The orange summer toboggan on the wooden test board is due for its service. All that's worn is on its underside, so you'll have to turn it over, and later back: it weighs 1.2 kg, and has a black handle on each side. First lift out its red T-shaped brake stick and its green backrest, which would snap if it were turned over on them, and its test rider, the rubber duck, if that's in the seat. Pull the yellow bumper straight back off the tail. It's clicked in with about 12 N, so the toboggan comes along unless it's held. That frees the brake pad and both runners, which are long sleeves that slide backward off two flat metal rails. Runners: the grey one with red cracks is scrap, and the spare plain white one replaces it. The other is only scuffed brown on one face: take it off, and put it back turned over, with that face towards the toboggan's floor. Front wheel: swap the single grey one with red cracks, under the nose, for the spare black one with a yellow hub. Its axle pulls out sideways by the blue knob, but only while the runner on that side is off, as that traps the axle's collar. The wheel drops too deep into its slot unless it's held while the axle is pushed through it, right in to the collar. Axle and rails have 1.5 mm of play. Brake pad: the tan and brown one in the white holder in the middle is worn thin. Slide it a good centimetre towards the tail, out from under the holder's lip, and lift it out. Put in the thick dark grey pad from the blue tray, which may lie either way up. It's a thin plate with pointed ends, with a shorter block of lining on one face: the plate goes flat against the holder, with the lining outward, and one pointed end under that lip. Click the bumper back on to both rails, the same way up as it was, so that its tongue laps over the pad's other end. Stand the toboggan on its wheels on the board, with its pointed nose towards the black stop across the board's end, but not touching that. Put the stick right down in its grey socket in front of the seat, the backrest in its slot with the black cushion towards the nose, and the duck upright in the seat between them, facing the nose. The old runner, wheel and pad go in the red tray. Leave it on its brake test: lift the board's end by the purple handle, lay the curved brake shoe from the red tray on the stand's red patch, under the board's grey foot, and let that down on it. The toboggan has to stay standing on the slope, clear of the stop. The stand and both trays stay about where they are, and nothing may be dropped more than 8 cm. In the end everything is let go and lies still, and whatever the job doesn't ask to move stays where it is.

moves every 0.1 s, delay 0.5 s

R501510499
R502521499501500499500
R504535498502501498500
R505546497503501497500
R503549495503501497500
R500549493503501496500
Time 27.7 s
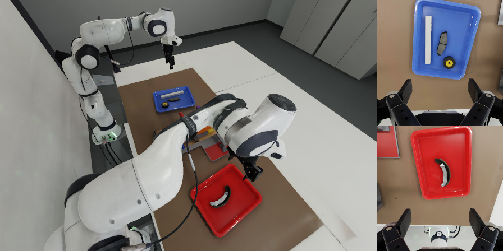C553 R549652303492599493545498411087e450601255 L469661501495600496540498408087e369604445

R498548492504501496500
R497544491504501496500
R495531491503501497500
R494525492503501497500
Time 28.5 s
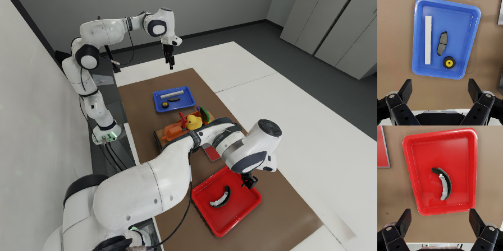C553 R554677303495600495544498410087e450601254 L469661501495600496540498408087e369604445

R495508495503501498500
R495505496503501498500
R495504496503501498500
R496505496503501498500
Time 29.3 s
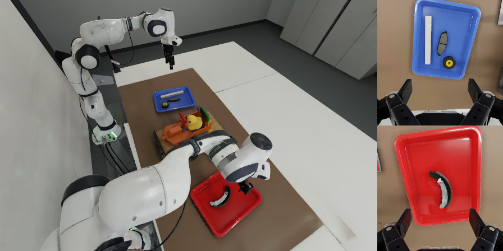C553 R555689302498600497543498410087e449601253 L469661501495600496540498408087e369604445

R496499497503500499500
R496497497503500499500
R496497498503500499500
R496497498503500499500
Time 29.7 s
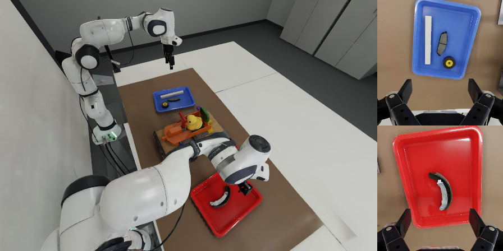C553 R555692302499600497543498410087e449601253 L469661501495600496540498408087e369604445

R496497498503500499500
R496497498503500499500
R496497498503500499500
R496497497
R496497497
R497498498
hold
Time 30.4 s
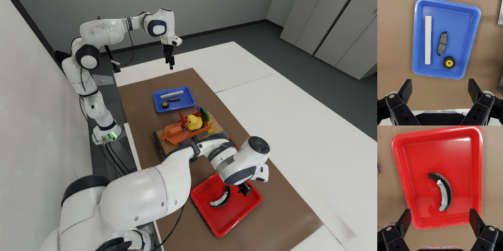C553 R555692302499600498543498410087e449601253 L469661501495600496540498408087e369604445

hold
R501502502
R502502502
R502502502
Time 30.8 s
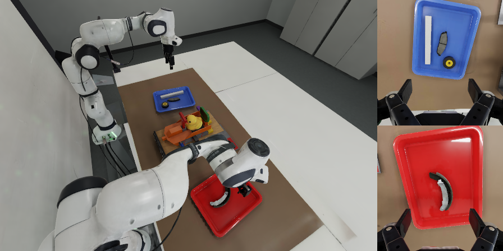C553 R554691301500600500543500410087e447601252 L469661501495600496540498408087e369604445

R502501502
R502501502
R502501502
R502501502
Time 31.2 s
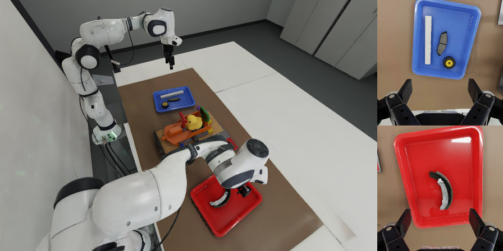C553 R553691301500600500543500410087e446600252 L469661501495600496540498408087e369604445

R502501502
R502501502 L506501491499505499460
R502501502 L513501481499509499460
R502501502 L521502469498515498460
R502501502 L527503460497518497473
R502501502 L527504462496518496488
R502501502 L528504462496518496500
R502501502 L528504462496519496500
R502500502 L526503465496518496500
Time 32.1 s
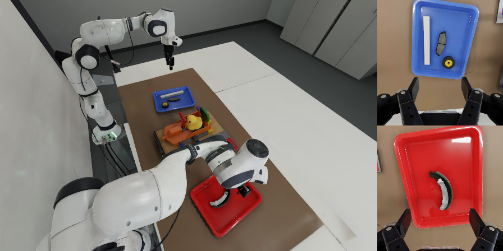C553 R553691301500600500543500410087e446600252 L470661499495600496536498407061e369604445

R502499501 L528503463497519495500
R502498501 L530502461497520495500
R501498501 L528501464497518495500
R501498500 L529501462496519495500
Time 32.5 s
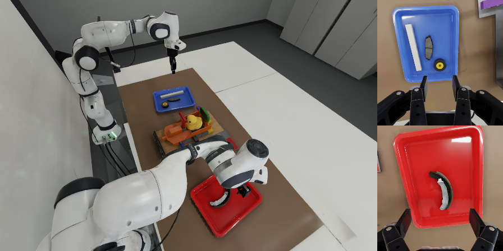C553 R553692301500600500543500410087e446600252 L478663487496600494517494402042e371604444

L531501462496519495500
L530500465497518495500
L531500463497519495500
L533500461497520495500
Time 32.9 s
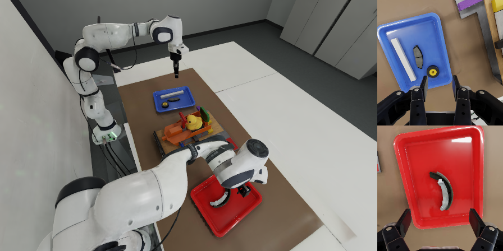C553 R554692301500600500543500410087e447600252 L485664476499600492499492400042e373604443

L530500463497518495500
L532500462497519495500
L533500461497519495500
L531500464497518495500
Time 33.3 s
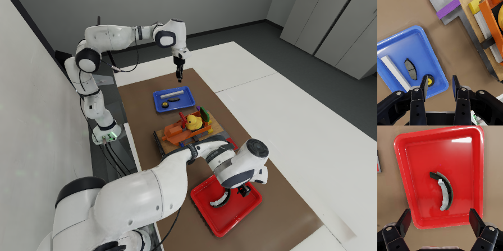C553 R554692301500600500543500410087e447600252 L490665467500599490483490402042e375605442

L532500462497519495500
L533500461497520494500
L531499463497518494500
L532499461497519494500
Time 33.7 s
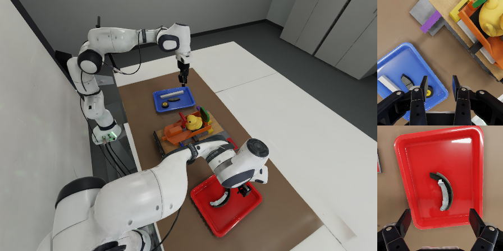C553 R554691301500600500543500410087e447600252 L497666456502599488465490407042e378606441

L532500460497519494500
L531499462497518495500
L532500461497519494500
L534500460497519494500
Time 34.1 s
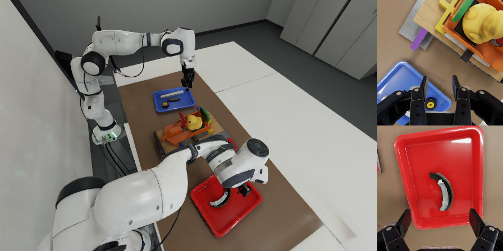C553 R554692301500600500543500410087e447600252 L505667445504599486448490415042e383608440

L532500463497518494500
L532500461498519494500
L532500462498519494500
L531499464499518494500
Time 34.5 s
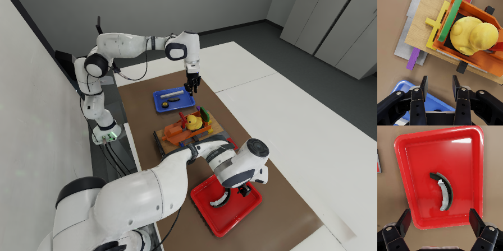C553 R554691301500600500543500410087e447600252 L512668434506599484434492426042e388611439

L529503470499515494500
L525505477500513495500
L521507483501511495500
L517506487501509496500
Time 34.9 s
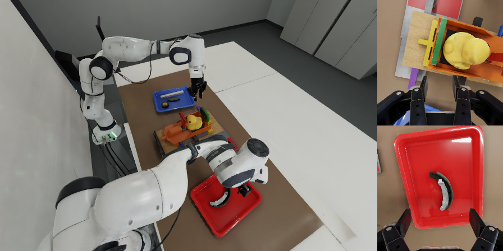C553 R554691301500600500543500410087e447600252 L519669423508598481421494439042e394615438

L513503492502506496500
L510503496502504497500
L508504498502503498500
L506506499502502498500
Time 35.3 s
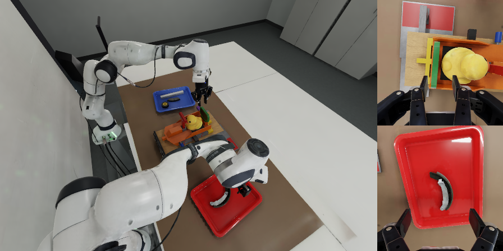C553 R554691301500600500543500410087e447600252 L525670414509597477413496451042e399619437

L506508499502502498500
L506510499502502498500
L504510499502502499500
L502508499502502499500
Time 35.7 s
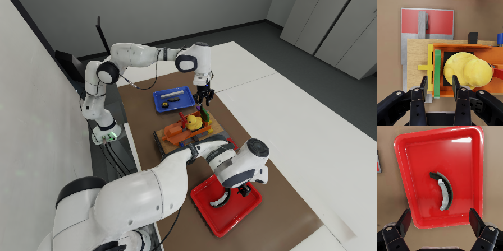C553 R554691301500600500543500410087e447600252 L527672411510597476411498455042e401620436

L502504499502502499500
L501502499502502499500
L501501499502502498500
L501501499502502498500
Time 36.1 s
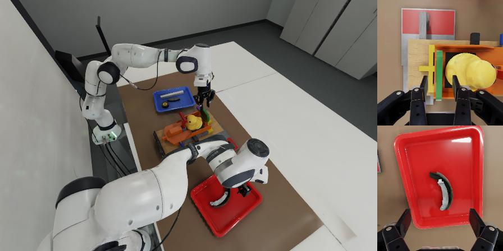C553 R554691301500600500543500410087e447600252 L528674411510597476411498455042e402621436

L501501499502502499500
L500501499502502499500
L500501499502502499500
L500508500502502499500
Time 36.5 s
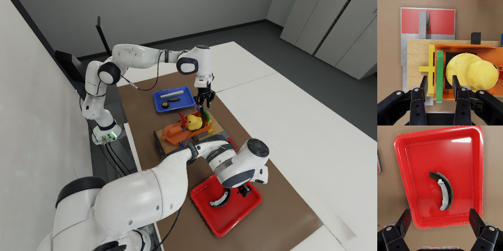C553 R554691301500600500543500410087e447600252 L528676411510597476411498455042e402621437

L500515500502502499500
L500520500502502499500
L500521500502502499500
L499519501502502499500
L499514502502502499500
L499511502
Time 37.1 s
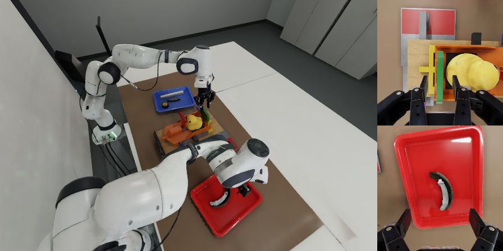C553 R554691301500600500543500410087e447600252 L529677411510597476411498455042e402621436

L499510503
L499510503
L499510503
L499509503
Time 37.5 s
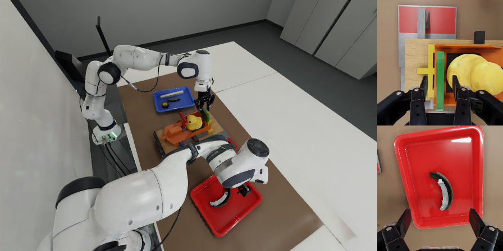C553 R554691301500600500543500410087e447600252 L529682410510597476411498455042e402621436

L499506503
L499503503
L499501503
L499500503
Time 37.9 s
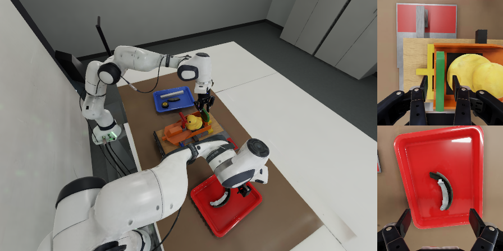C553 R554691301500600500543500410087e447600252 L529685410510597476411498455042e402621437

L499500503
L498499503
L498499502
L498498501
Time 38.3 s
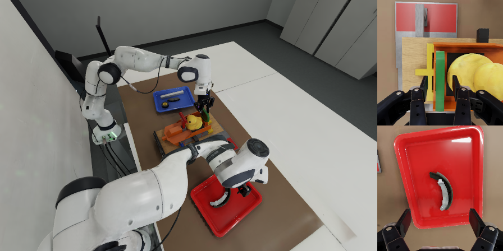C553 R554691301500600500543500410087e447600252 L529687410510597476410498456042e402621437

L498498501
L498498501
L498498501
L498498501
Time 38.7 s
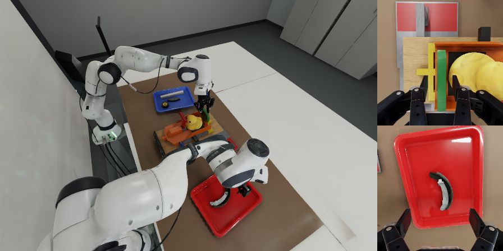C553 R554691301500600500543500410087e447600252 L529687411510597477410499456042e402621437

L498498500
L497498500500500499460
L497498500500500500460
L497499500500500500460
L498499500500500500476
L498500500500500500487
L498500500500500500487
L498500500500500500487
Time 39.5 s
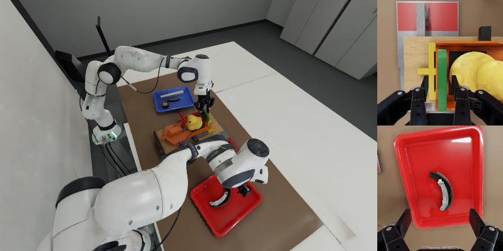C553 R554691301500600500543500410087e447600252 L529687411511597478410500457032e402621437

hold
hold
hold
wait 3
R495498510
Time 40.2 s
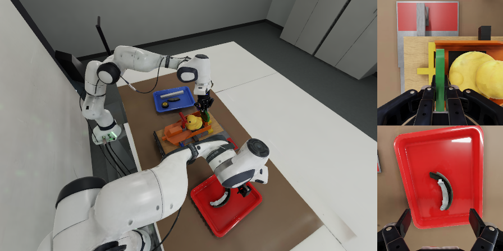C553 R554691301500600500543500410087e447600252 L529687411511597478410500457013e402620437

R491496520
R484494533
R479491544
R477490547500498500500
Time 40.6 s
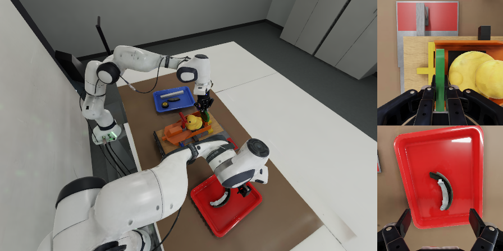C553 R554691301500600500543500410087e447600252 L529687411511597478410500457013e401620437

R477490547 L500495500
R478490546 L500489500
R479491546 L500484500
R485494534 L500485500
R486495535 L500479499
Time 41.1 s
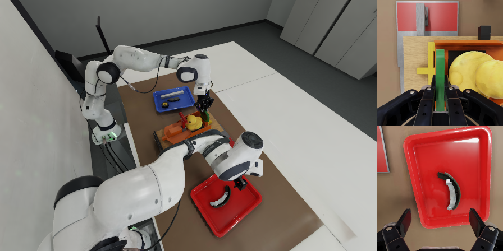C553 R549690311500600500543500410087e446600253 L529687411511597478410500457013e401620437

R486495538500499501500 L501474499
R483494544 L502469500
R486496537 L504474500
R485495539500498501500 L503474501
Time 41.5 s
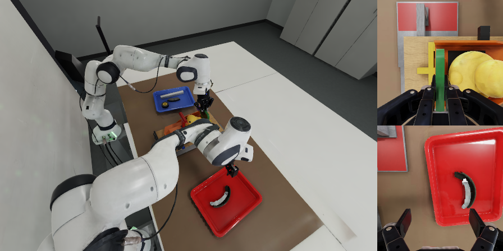C553 R543687323501600500544500410087e446601255 L528685411511597478410501457013e401620437

R485495540 L503474502
R483494544 L501472503
R486495536 L502477502
R485495538 L495480508
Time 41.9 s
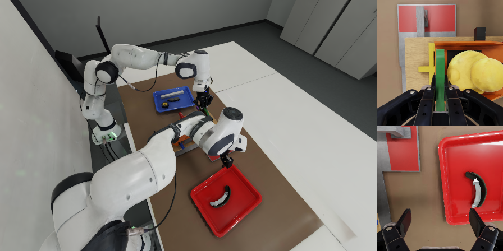C553 R538685333501600500544500410087e446601257 L527679411511597478409501458013e400619436

R485495539499498501500 L487483514
R483494544 L480484520
R487496536 L481488516
R488496537 L474488517
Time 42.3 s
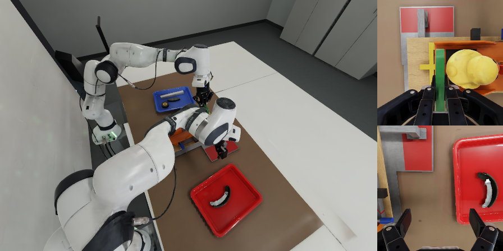C553 R534683344501600501545500411087e448602260 L526673412511597478409501458013e399619437

R488495538 L469487518
R485494543499498499500 L464486521497500501490
R488495536 L470487517497500500490
R487495538 L469487518497500500490
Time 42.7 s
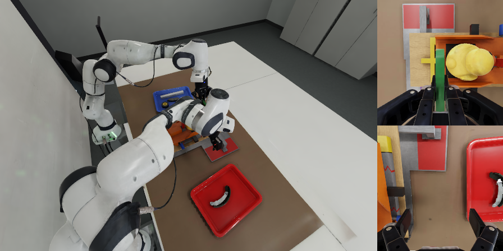C553 R529681353500600501546501411087e449603263 L524670417511597479410501457013e397617438

R486495539 L468486519497500500490
R484494544 L465486522497500500490
R487495537 L472488517496500500490
R487495539499498500500 L470487519496500499490
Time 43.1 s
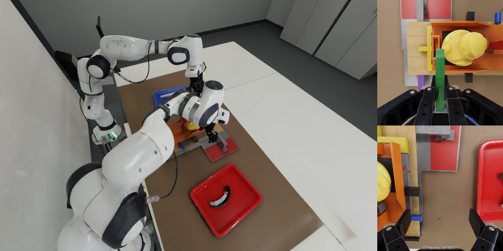C553 R525679363500600501547501412087e452604267 L516667425511597480410501457013e390612439

R487495541 L469487520496500499490
R485494545 L466487523496500499490
R488495539 L472488517496500499490
R487496538 L471488518496500499490
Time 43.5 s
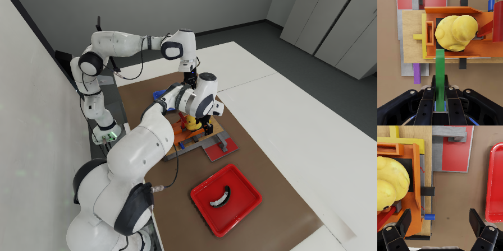C553 R520677373500600501547501412087e454606272 L508664432510598481410501457013e381607439

R488496538 L470489518496500499490
R486495540500498500500 L467489522496500499490
R489496534 L474490516496500498490
R491501530 L473490517496500498490
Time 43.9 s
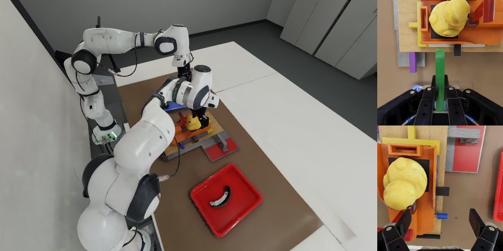C553 R516675383500600500548500412087e457610278 L499662441510598481410500457013e373604438

R493505526 L472490518496500498490
R493508525 L468491521496501498490
R493507520 L475491516496501498490
R494510516 L474491517496500498490
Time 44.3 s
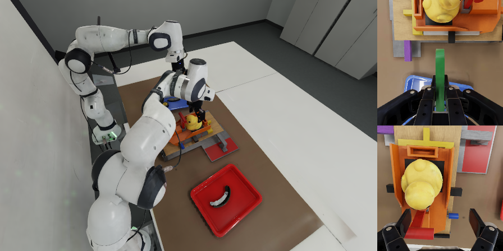C553 R512673392500600500549500413087e459614284 L490661449509598481410500456013e366602437

R496513511 L473491518496500498490
R497515508 L470492521496500497490
R498513507 L476492516496500497490
R498510507 L475492517496500497490
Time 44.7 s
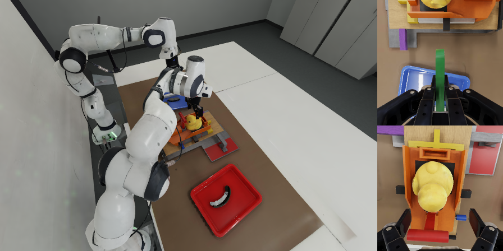C553 R510674398499600500549501413087e461617289 L481660457509598481410500456013e360601436

R498507507 L474491518496501497490
R498505507 L471491522497501497490
R498504507 L477491517497501497490
R498504505 L476493518497500497490
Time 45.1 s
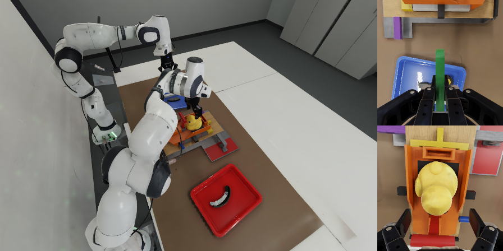C553 R509677400498600499549500413087e461619291 L472660465508598481410499456013e354600435

R498504504 L474496520497500498490
R498504504 L471498524498500498490
R498504504 L477497519
R498504504 L476501520
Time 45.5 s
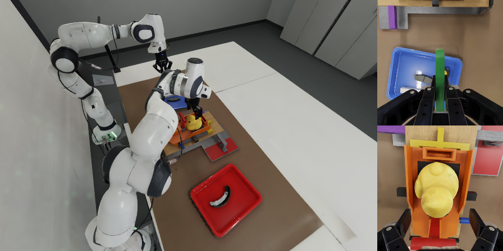C553 R509678400499600499549500413087e462620291 L463660473509598480410499456013e349600434

R498504504 L475505521
R498504504 L472510525
R498504503 L479507521
R499503501 L480511522
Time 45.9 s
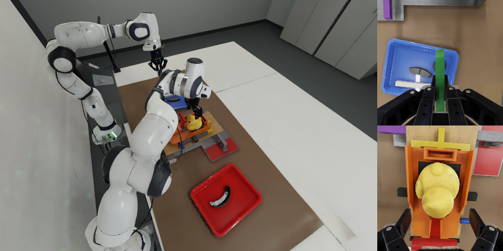C553 R509678400499600500549500413087e462620292 L454661480509597479410499456013e346600433

L481515522501501497490
L479520525501501497490
L484514520501501497490
R500498499 L484516520501500497490
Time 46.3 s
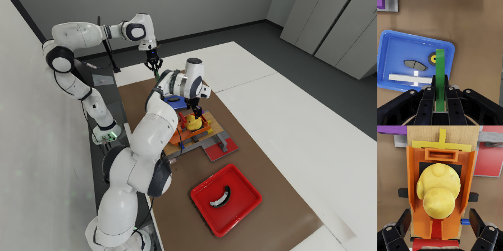C553 R509679401499600500550500413087e462620292 L445666487509597477410498456013e342600432

R500498499 L485518521502500498490
R500498499 L482523523502500498490
R500498499 L487517519502500498490
R500498499 L486518520502500497490
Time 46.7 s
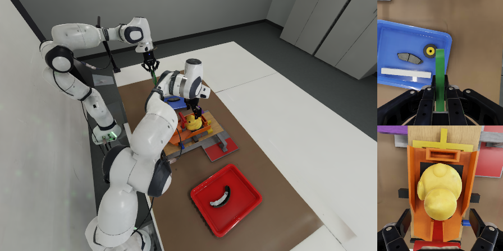C553 R508680402500600500550500413087e462620292 L438673493509597476410497457013e341600432

R500498499 L485519522502500497490
R500498499 L482523525502500497490
R500498499 L486516521
R500498499 L486518522
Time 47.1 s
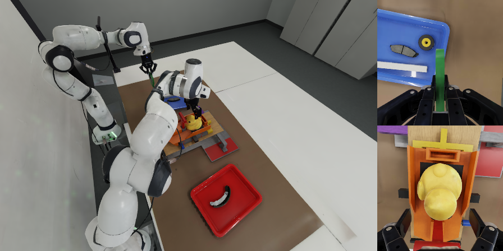C553 R508680402500600500550500413087e462620292 L432680498508597476410497456013e340600432

L486520524
L484524528
L489519525
L488522527
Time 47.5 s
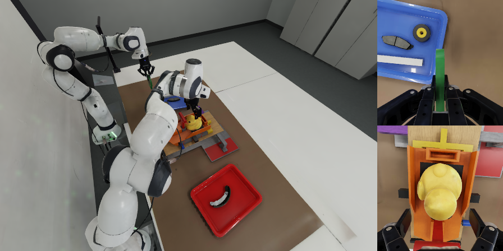C553 R508680402500600500550500413087e462620292 L426689503509597477410498456013e339600433

L488524529
L488527531
L492520527
L497520523
